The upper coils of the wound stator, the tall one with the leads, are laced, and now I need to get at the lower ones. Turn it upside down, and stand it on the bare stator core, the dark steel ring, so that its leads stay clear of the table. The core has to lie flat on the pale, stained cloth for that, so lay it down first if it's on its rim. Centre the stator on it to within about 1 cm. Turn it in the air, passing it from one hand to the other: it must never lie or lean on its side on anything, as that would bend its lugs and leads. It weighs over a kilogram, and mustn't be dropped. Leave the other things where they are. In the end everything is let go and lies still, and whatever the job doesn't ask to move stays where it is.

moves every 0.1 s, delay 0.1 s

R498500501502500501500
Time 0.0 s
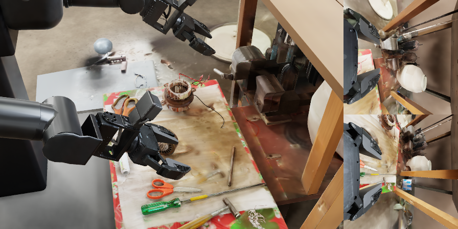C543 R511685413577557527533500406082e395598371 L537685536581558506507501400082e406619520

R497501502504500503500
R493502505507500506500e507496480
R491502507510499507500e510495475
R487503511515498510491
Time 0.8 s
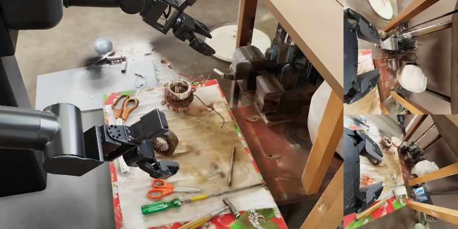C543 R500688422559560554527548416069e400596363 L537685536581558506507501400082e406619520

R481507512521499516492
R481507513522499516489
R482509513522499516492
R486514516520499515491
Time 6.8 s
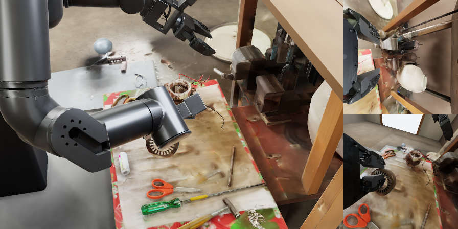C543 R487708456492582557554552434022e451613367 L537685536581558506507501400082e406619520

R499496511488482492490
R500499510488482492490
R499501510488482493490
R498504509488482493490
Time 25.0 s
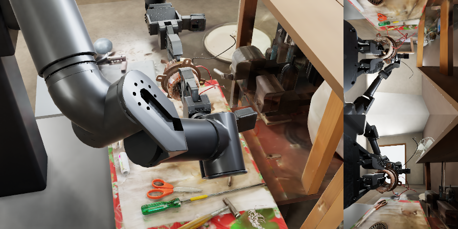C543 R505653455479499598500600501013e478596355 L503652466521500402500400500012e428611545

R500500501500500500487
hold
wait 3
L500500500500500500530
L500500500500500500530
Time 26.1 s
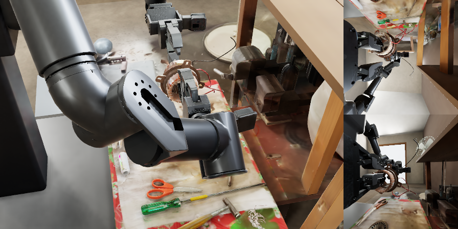C543 R505654455479500598500600499013e478596355 L503651465521498402500400502041e428611545

R501497500 L499505502
R501497500 L499504502
R501497500 L498504505
R501497501 L497504508
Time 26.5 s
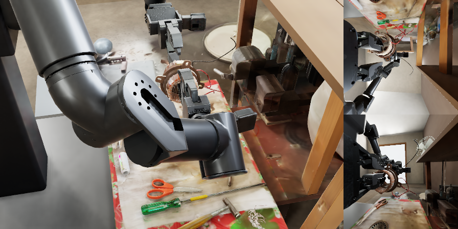C543 R505653455479500598500600500013e478596355 L503651466522499402500400501041e427611545

R500499501499499499490 L496502516
R499500501498498498490 L494502523
R498501501496496495490 L492502532505501501500
R496503501494495493490 L491501536508501502500
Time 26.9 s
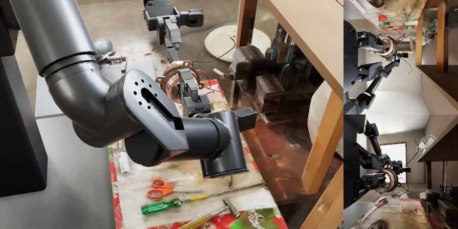C543 R505654455476504597503600497013e478595354 L501652475521501402500400499041e426608550

R493506500492492490490 L492498541514500503500
R491507501490490488490 L490498543518500504500
R491507502489489487490 L490495546521500504500
R490507502488488485490 L489495545523500504500
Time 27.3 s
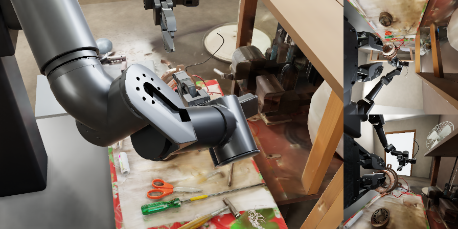C543 R501658454466523591520597484013e481591353 L498652493521528406506404473041e421600561

R490508501487488485490 L491493540520500503500e490467532
R490508501488488485490 L492495535518501504500e494463531
R490508501488488485490 L491500524514501504500
R490509501487488485490 L494499513508501502500
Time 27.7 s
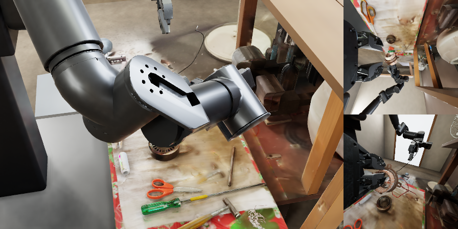C543 R497663454459547578543585471013e484588352 L495649508519552417511414449041e417590570

R491509501487488484490 L495501505503501501500
R491509502488488484490 L497501501e501490507
R491511502488487484490 L497501499e501490507
R491514502487487484490 L497501500
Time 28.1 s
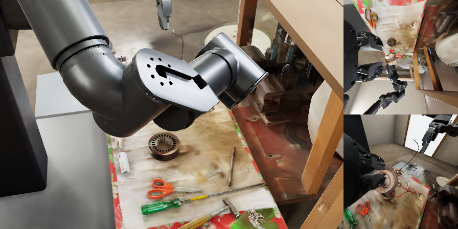C543 R493668453459570559566567466013e487588355 L494650510519554418511416447041e417586573

R492516501487488484490 L498501498
R492516501488488485490 L499500499
R492519500487488485490 L499501499
R494521500487488484490
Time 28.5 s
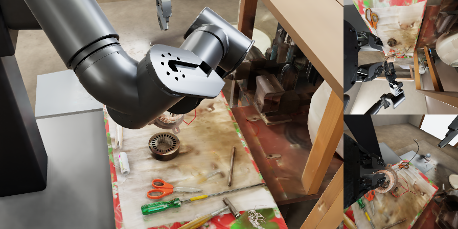C543 R488676452468587537584544469013e490592363 L494649509518554418511416447041e417585574

R493520501487488484490 Le501492505
R493520501487488484490 Le501491505
R493522501488489485490e508508532
R494525498487489486490e509505532
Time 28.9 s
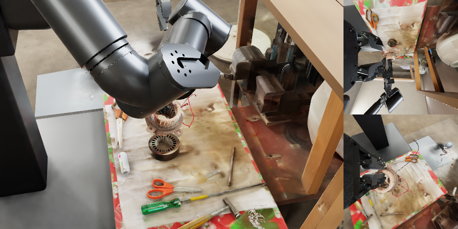C543 R484683453483597516595520478013e491598376 L494650509518554418511416447041e417583574

R499527496488490487490
R502527497491493488490
R502526497493495490490
R501525497494496493490e506499517
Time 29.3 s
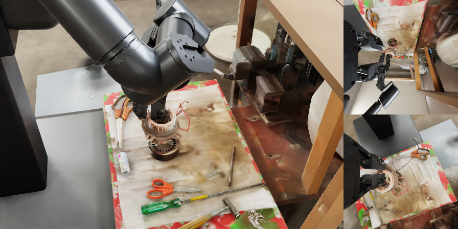C543 R482693453496600503599505488013e493600387 L494650509518554418511416447041e417583574

R503521498497498495490e511492512
R510518497498499495490
R512513496498499495490 Le500495503
R508509498499500497490 Le500494503
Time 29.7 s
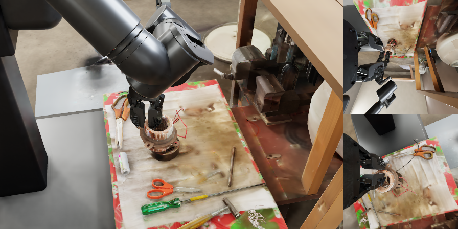C543 R481700453498600500599502490013e494599391 L494650509518554418511416447041e418583575

R508505500e506494503
R510502499500500496490e506494502
R511501498499499496490
R510501498499499496490
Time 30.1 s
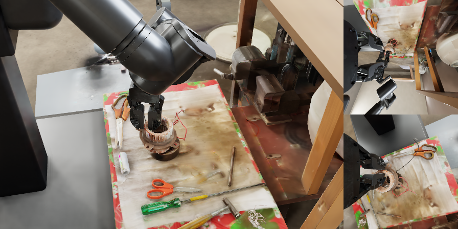C543 R481701453497600500599503490013e495599392 L494650509518554418511416447041e418582575

R508501499500500497490
R508501498500500497490
R506501499
R503500500
